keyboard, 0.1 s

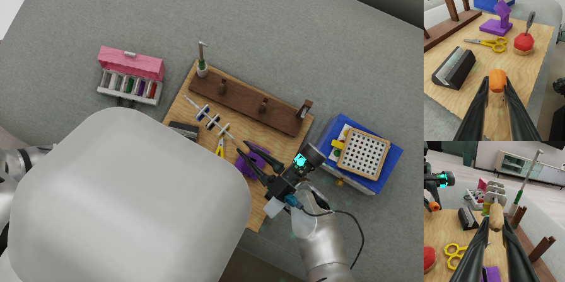R 60 890 127, -74 1 67, 64 -28 72, 13. L -99 964 116, 96 27 4, 5 0 -100, 15. Camera 1007, 0 99 16, 100 0 0

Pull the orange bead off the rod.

R> x13 L> d1 f10 e1 j1 x15
